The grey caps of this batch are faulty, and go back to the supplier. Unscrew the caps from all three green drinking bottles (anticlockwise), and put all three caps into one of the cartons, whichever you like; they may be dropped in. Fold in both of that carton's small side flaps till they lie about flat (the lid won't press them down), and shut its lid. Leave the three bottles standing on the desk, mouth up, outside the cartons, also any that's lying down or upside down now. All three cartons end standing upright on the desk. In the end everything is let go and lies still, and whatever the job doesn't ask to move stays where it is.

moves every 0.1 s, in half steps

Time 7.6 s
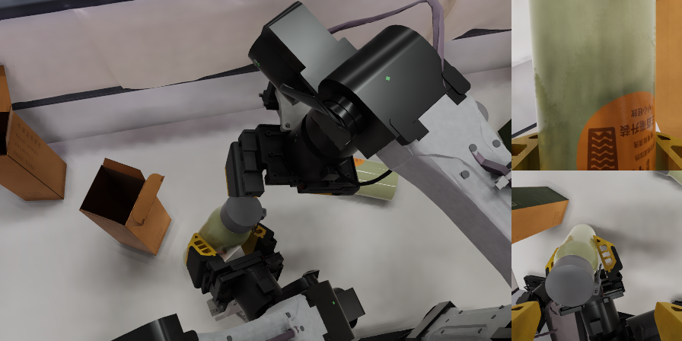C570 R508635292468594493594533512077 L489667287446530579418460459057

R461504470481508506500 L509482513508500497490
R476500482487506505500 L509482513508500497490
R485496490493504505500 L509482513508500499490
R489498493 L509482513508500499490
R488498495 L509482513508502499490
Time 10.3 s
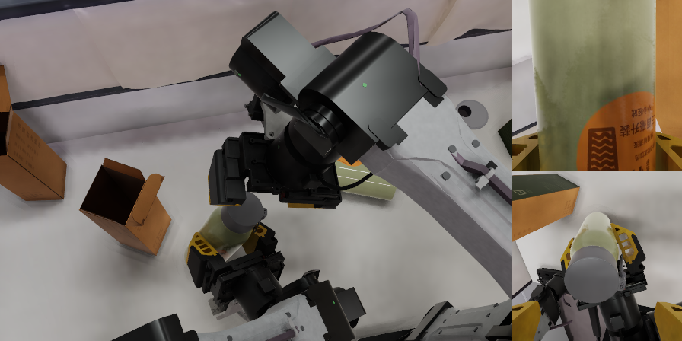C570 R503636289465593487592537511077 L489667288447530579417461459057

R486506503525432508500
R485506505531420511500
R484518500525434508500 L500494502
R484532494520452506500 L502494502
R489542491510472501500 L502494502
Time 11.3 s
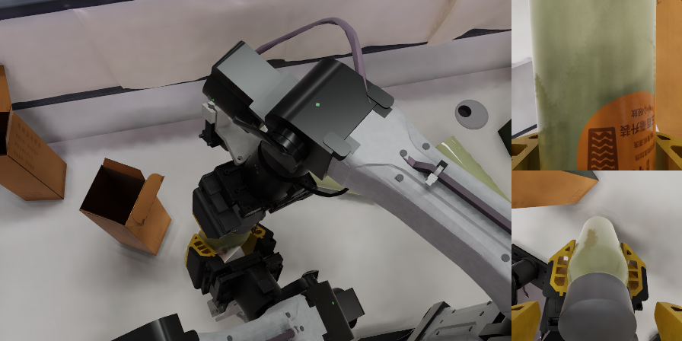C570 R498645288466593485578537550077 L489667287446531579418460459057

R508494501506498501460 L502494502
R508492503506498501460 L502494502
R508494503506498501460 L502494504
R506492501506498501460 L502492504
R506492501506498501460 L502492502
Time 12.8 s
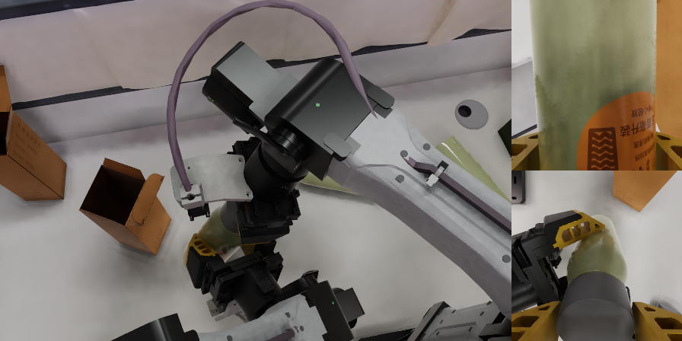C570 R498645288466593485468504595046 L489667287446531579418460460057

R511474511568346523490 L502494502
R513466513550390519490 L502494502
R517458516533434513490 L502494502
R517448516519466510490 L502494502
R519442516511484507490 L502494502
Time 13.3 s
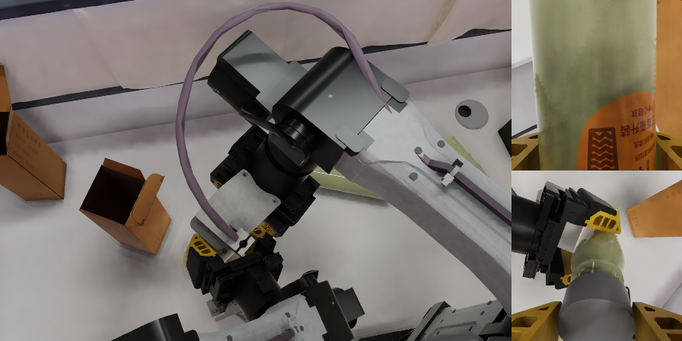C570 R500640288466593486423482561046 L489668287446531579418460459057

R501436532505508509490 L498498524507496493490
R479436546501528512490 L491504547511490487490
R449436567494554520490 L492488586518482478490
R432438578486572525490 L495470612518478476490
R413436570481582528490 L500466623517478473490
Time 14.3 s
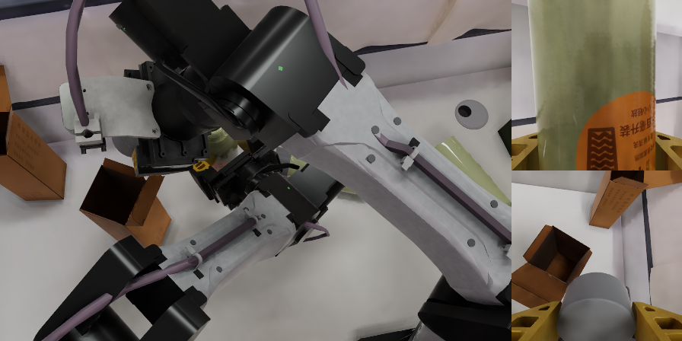C570 R470619302439579510483475595046 L487667320439536570425500434057

R433562469454584500490 L497562506494500501490
R451580471456578494490 L492558497491500505490
R470574481467568491490 L494536499494500503490
R481562486475558492490 L496520504
R492536501486542495490 L496518502
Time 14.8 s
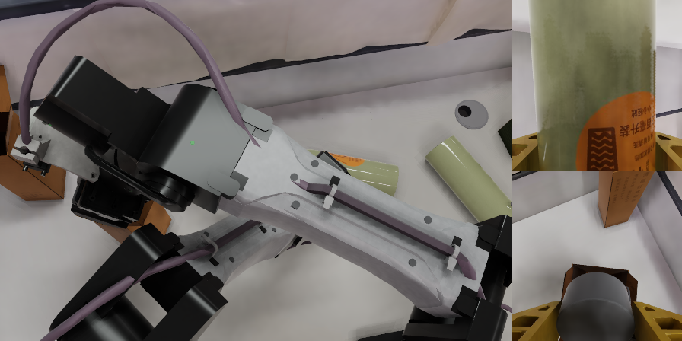C570 R458631293445583514524499597046 L487674321439536570424499435057

R499520508492528497490 L496518502
R503512514496516498490 L496520502
R503510512498510498490 L496518502
R501508510500508498490 L496518502496500500538
R501508510500508498490 L496520502496500500538
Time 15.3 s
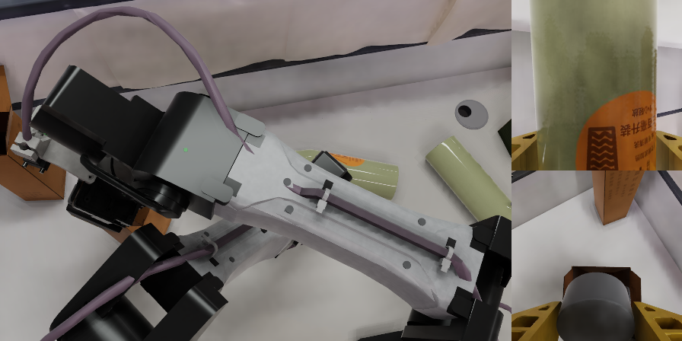C570 R458632293446583516530501595046 L487674321439536571424499435078

R501508510500506498490 L496520500496500502530
R501510508500506498490 L494520499494500501500
R501510508 L494520499494500501500
R503508508500506496490 L494522499494500501500
R503506508 L494522499494500501500
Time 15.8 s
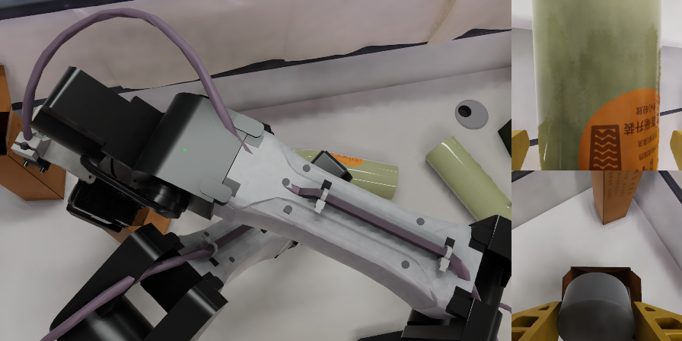C570 R458633293447583516531502595046 L487674321439536571424500435093

R501504508 L518512482494502499500
R501504508 L540502464494506499500
R501504508 L557486455498506496500
R501504508 L569470456507506489500
R501504508 L551472469510500485500
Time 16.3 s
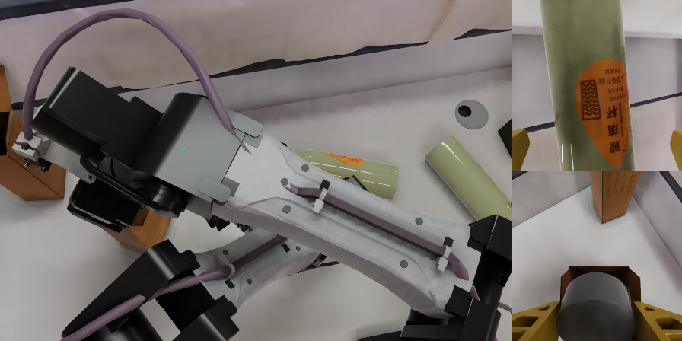C570 R458633293448584516532501595046 L493670312440536572422492438093

R501500508 L536478479510496483500
R501496506 L521488490508492485500
R500494504 L515496493505492488500
R500494504 L512506497503494490500
R500494504 L512514499501496492500
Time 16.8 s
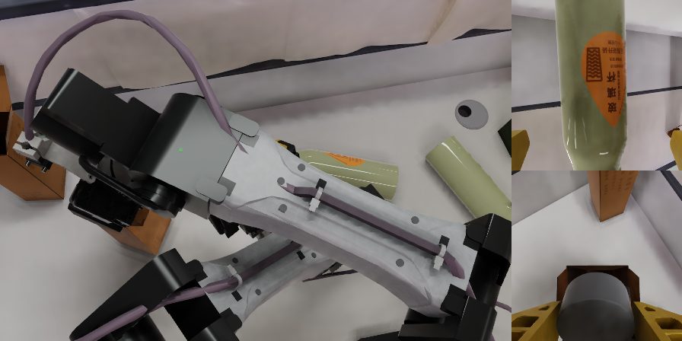C570 R458634293448584517532501595046 L495665310439535571423497436093

R500494504 L512514501499498494500
R500494504 L512514501
R500494504 L512514501
R500494504 L512514501
R500494504 L510514501
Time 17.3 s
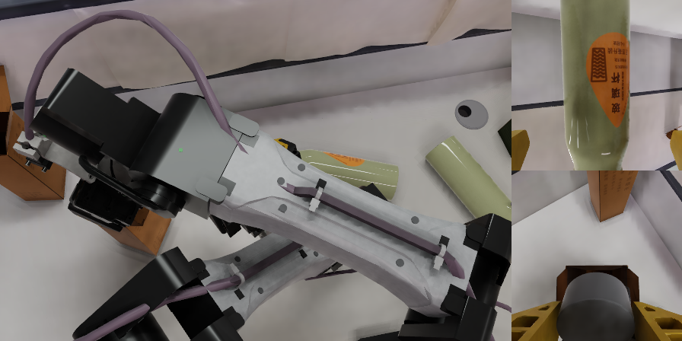C570 R458634293448584517533501595046 L496666310439535571424499435093

R500494504 L508514499
R500494504 L508512497
R500494502 L508512497
R500496502 L506512499
L506512499
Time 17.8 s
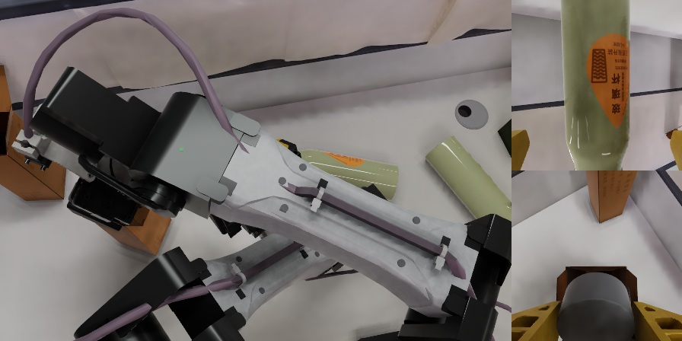C570 R458633294448584517533501594046 L496666310439535571424499435093

L506512499
L506512499
L506512499
L506512499
L506512499
L504508498
L504504500
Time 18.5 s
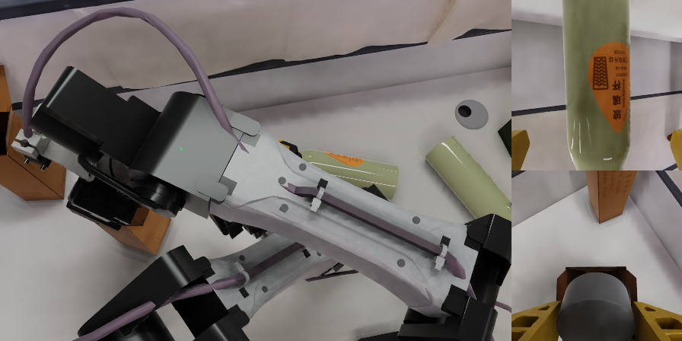C570 R458633294448584517533501594046 L496667310439537571424499435093

hold
hold
hold
hold
R498512500502498502490
R496526498
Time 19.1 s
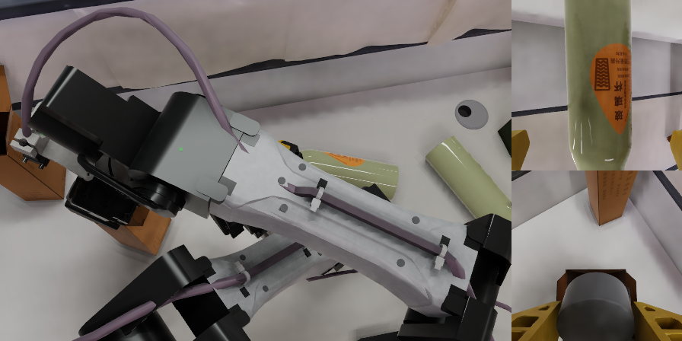C570 R457634294447583518533501594046 L497667310439537570424499435093

R500528496
R511518493
R509500495
R507498495
R509498495502498500522
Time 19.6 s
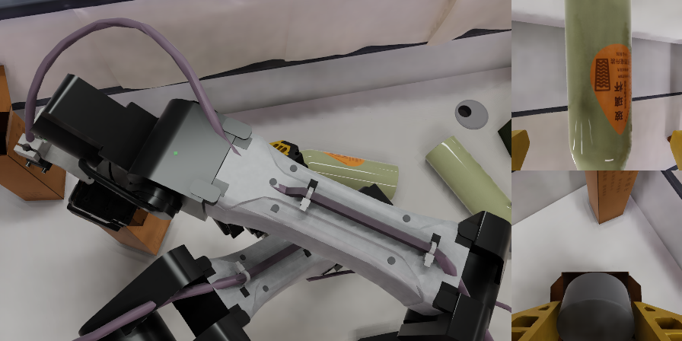C570 R457637294448583518533501594047 L497667310439537570424499435093

R509498495502498500522
R507498495502498500518
R507498495
R507498495
R507498495
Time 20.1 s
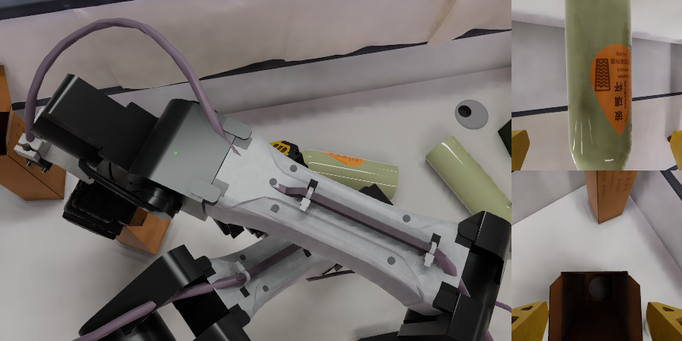C570 R457637294448584518533501594066 L497667310439537570424499435093

R504468517497506508500 L506512505489492485500
R502440540492514515500 L513522509479484468500
R497412572487524527511 L525528512469476451500
R488408599484534537511 L531534513462472440500
R487432591479532532505 L539536510460470434500
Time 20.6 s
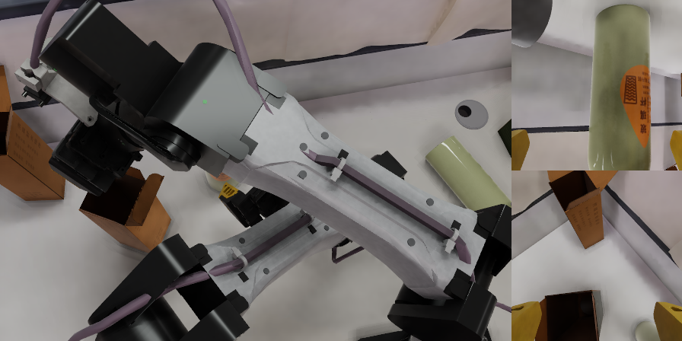C570 R457622307440576525546507589076 L503669314445560558431507428093

R487450577477528528500 L546536502456470431500
R486464557480520524500 L551534497455472429500
R488468545482518520500 L557532497455470427500
R492482523487510515500 L559532498455470427500
R491494509489504509500 L561532496455470425500
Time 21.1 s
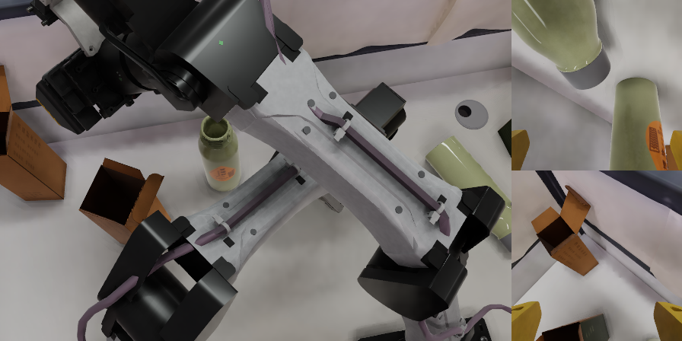C570 R456615318434570528556520581076 L512672316467588534448514415093

R494502503491500505500 L564530498455472425500
R494502503494500503500 L570524501455474423500
R494502503 L570518499457474426500
R496502504 L567512494457476428500
R496504504 L562504498460478434500
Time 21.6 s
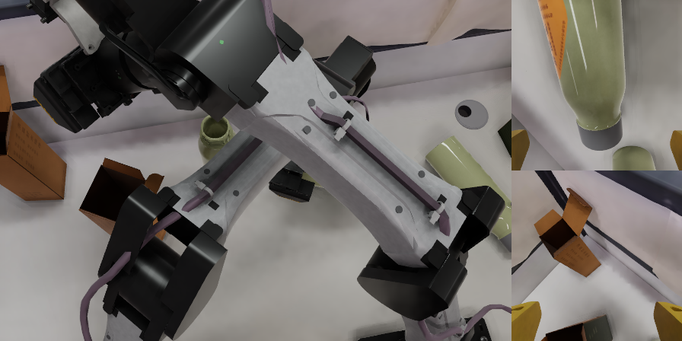C570 R456614318433569528556522580076 L522677319508599507471509405093

R496504504 L556496499464482440500
R496504504 L548494499469484451500
R496504504 L540490498474488457500
R496504504 L528490499483492470500
R496506504 L518490500488494479500
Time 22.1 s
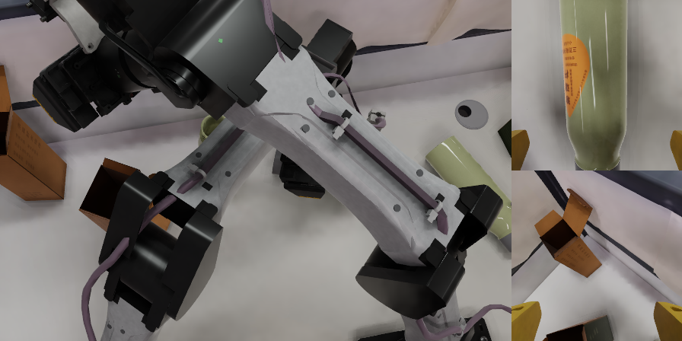C570 R455614318433569527556523580076 L529677318529595494480500402093

R498504502 L512492503493496485500
L508496505495496489500
L503496506497496492500
L503498506497496492500
L501496506497496492500
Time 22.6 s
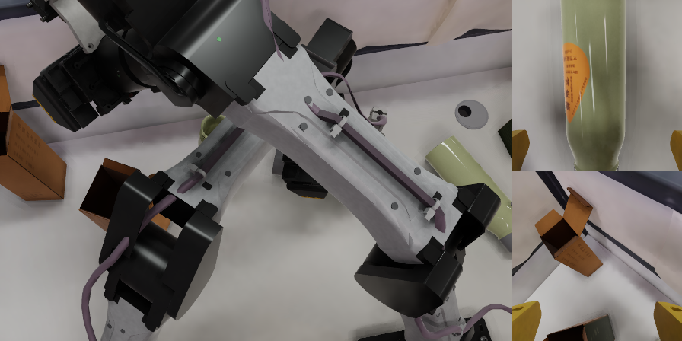C570 R455615318433569526556524580076 L530677318532594492480499402093

L501496506497496492500
L501498506497496494500
L501498506497496494500
L501498506497496494500
L499498506497498494500
L500496504497498494500
L500496504497498494500
L500498504497498494500
L500496504497498494500
L500496504497498494500
L500498504497498494500
L500498504497498494500
L500498504497498494500
L500498504497498494500
L500498504497498494500
L500498504499498494500
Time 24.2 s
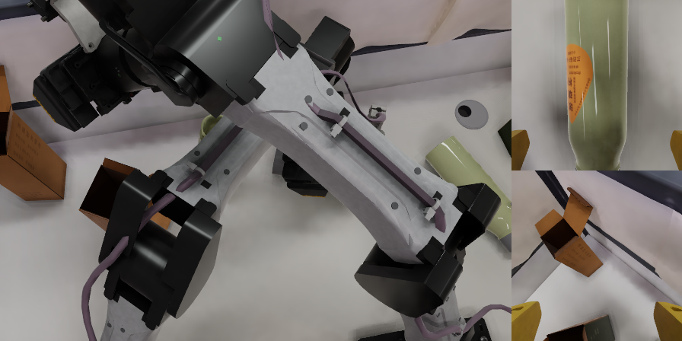C570 R455615318433569526556524580076 L530676319534594492481498402094

hold
hold
L498502496
L498502496
L496502496
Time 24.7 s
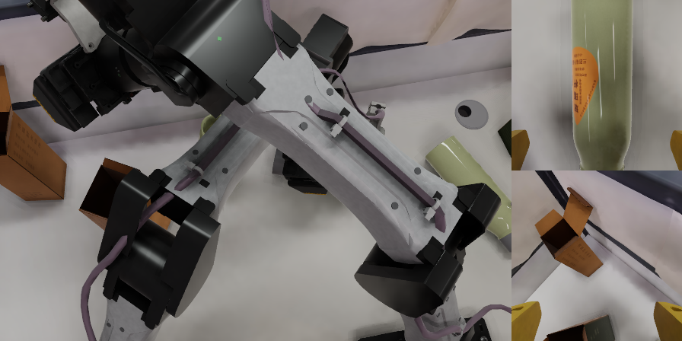C570 R455615318433569526556524580076 L531676319536593493481499402094

L497502494
L497502494
L508540481494500503500
L521578466489502505500
L526596462489502507500
L528600462489502509500
L523578468491502507500
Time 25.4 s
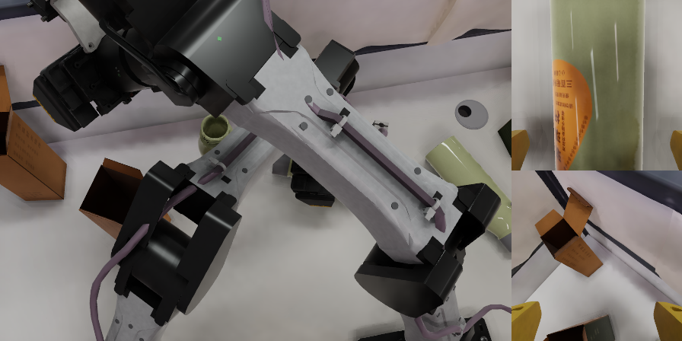C570 R455615318433569526556524580076 L535689318536593491481498402094

L514560477495500508500
L506538482497500506500
L500524484497500506500
L498518484497500508460
L498516484497500506460
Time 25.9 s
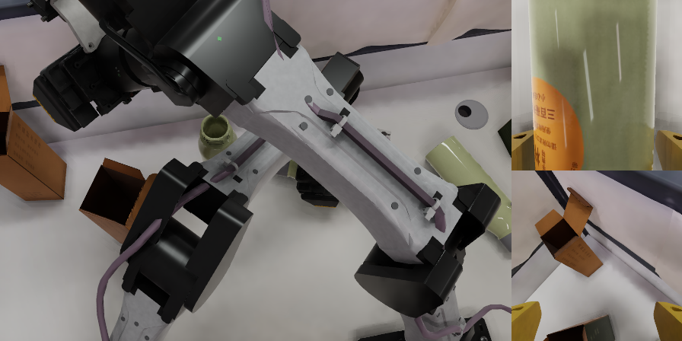C570 R455615318433569526556524580076 L536693317535593491481497402066

L497516486497500506460
L498516484497502506460
L498516484497502506460
L498516484497502506460
L499478488
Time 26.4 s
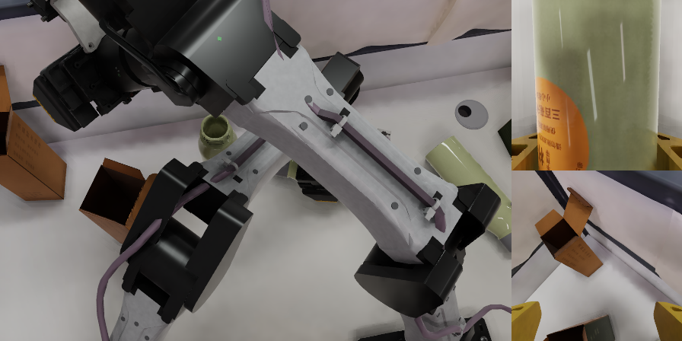C570 R455615318433569526556524580076 L536693317535593490481497402057

L503440490502502504490
L484426458507512511490
L469420429515524513490
L448412396518536518490
L439400388525542516490
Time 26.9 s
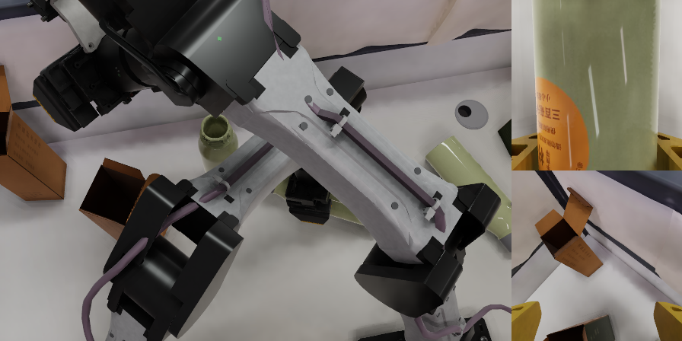C570 R455615318433569526556524580076 L529686304522596486472492404057

R532514483484508494500 L428410393529544517490
R566528466469516491500 L416428393528546519490
R602544446451524487500 L401448400530546527490
R623528432446532493500 L392460407531548531490
R628512420446536499500 L381464424538550540490
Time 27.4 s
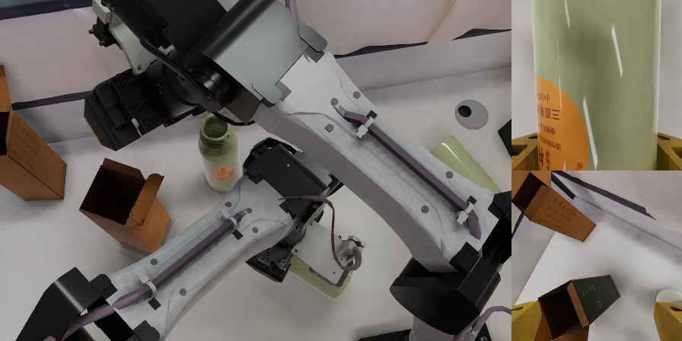C570 R470626312444581516569535563076 L512677282505600495447499415057

R627514416444538499500 L373464442546552547490
R623526417442538496500 L374460470553550553490
R620538421440536494500 L380454492559548558490
R616540423440536494500 L396456514558544564490
R612536422442534496500 L407458525558544570490
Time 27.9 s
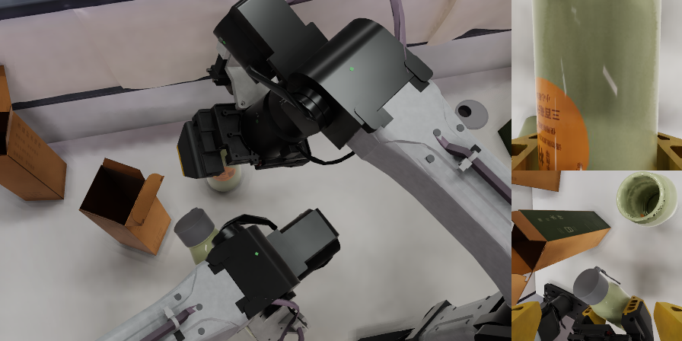C570 R496634299452588497584547526076 L492672274476594524424497435057

R596528425448530499500 L426464533551544575490
R581524427454528500500 L440466536549544577490
R560518436462522502500 L462466541545546579490
R550514443468518503500 L476470540542548580490
R530506457480510504500 L494470538541550578490
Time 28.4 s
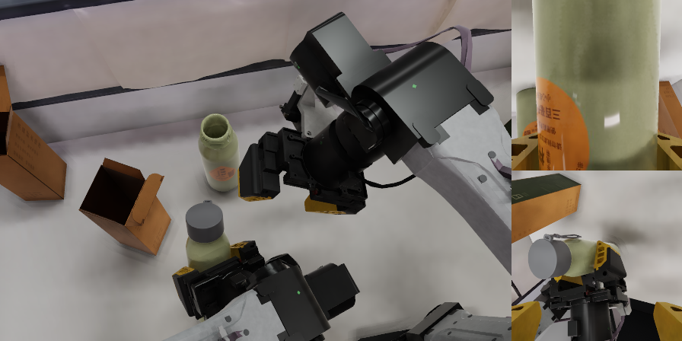C570 R510639290453586483588548497076 L486671277450570551415472455057

R517500468490504503500 L508466537539552576490
R508498475 L519468534538550568490
R510498479 L525468531534548560490
R510500479 L526466525529544549490
R510500479 L524468520526538543490
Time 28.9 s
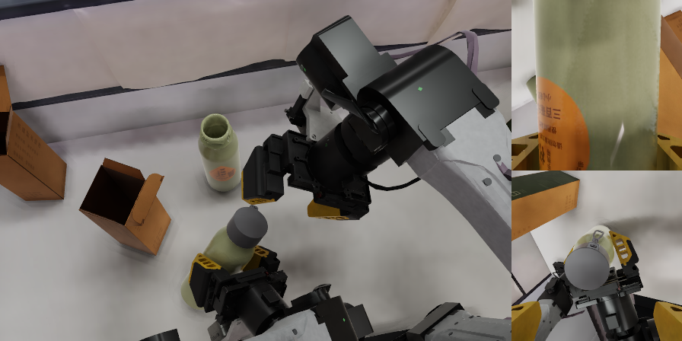C570 R511639289452585481587548495076 L490671280446543572420448470057

R510500479 L516468518521530530490
R510500479 L509470515518522522490
R510500479 L505470511515518515490
R508498483 L503474508513516513490
R503498490 L503476506511514513490
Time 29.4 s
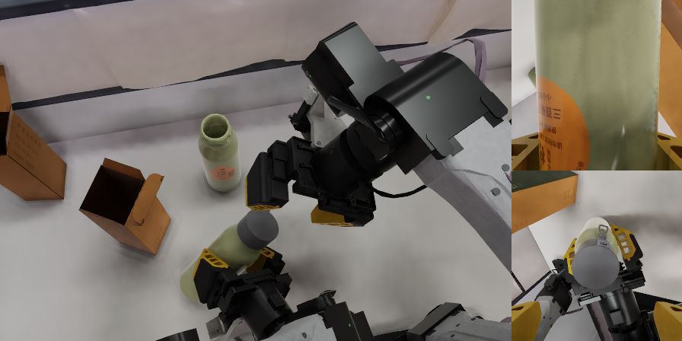C570 R512638287451585481587549494076 L492670281447538576421445473057

R501502494 L501476506511514513490
R500502496 L501476506511514513490
R500502496 L501476506511514513490
L501476506511514513490
R500502496 L501476506511514513490
L503478508509512511490
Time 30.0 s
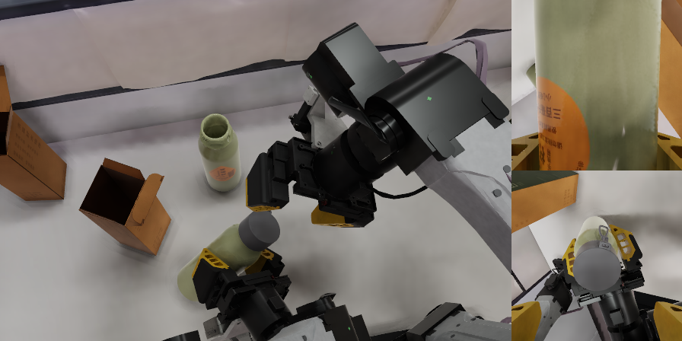C570 R512638287451585481587549494076 L492669281448535578423442474057

L503482508509508507490
L503486506506506503490
L502490504506504501490
L502492502
L502492502
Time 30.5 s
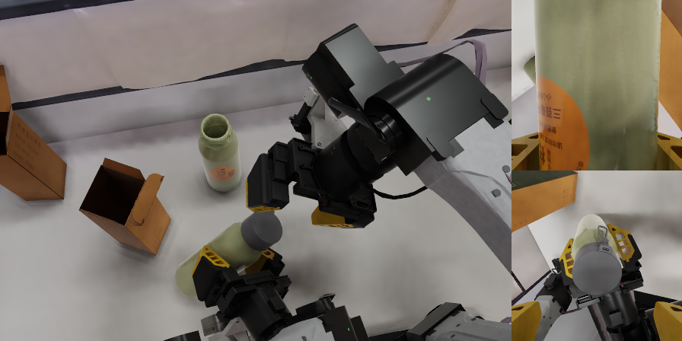C570 R512639286451585480587549494076 L492668282449532580423441475057

L502492502
L502492502
L502492502
L502492502
L500494502
L500494502
L500494502
L502494502
L502494502
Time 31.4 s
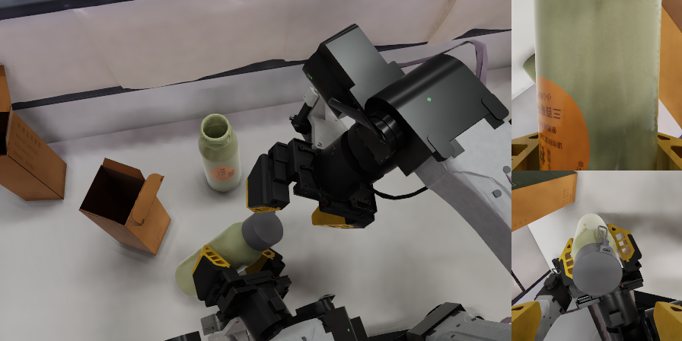C570 R512639286451585480587549494076 L492668282449531580423441475057

R496512504484522498500 L500494502
R491526505466544497500 L500494502
R485530505452564493500 L500496500
R484528502442578492500 L500496500
R474530496448568493500 L500496500
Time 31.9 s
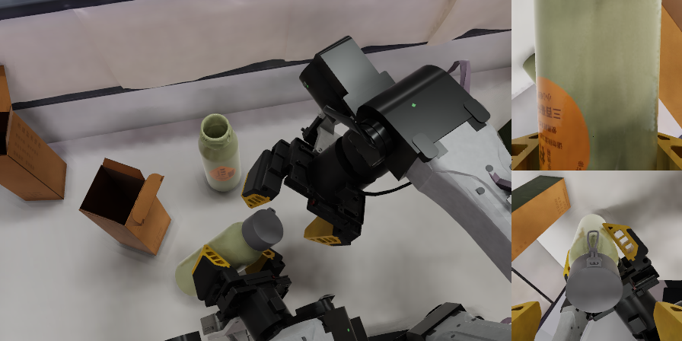C570 R510643286448582477583542465076 L492668282450531580424441475057

R469534487456554494500 L500496500
R471536487475534494500 L500494502
R473536485486520495500 L502496502
R483524492494512495500 L502496502
R492512495496506496500 L502496500
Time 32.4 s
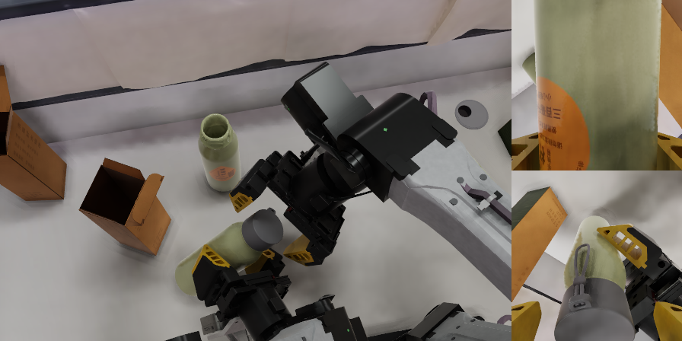C570 R505651284445580475573531439076 L492668282450531581424441475057

R496502502 L502496500
R498502504 L500496500
R496502504504500498460 L500496500
R496502504504500498460 L500496500
R498502504504500498460 L500496500
